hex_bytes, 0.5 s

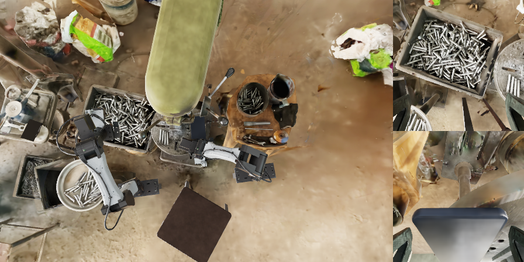R 12 1384 204, -1 94 35, -100 1 -8, 98. L -394 1104 229, -7 87 48, 99 1 14, 98. Camera 2137, 0 98 19, 100 0 0

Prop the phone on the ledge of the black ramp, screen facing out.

8087F780C80A7F37FE692800800800800800800000
